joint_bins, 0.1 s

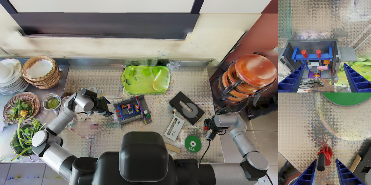R joints -5 -92 20 -94 -88 62 126, 286 -516 36, 0 -1 -100, 50 87 0, 38. L joints -43 65 -32 -103 86 73 -58, 404 178 100, 13 -38 -92, 94 34 0, 77. Camera 44 -2 1171, 41 -2 -91, 0 -100 2

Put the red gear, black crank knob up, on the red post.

127 130 129 129 130 128 128 97 128 128 128 128 128 128 128 194
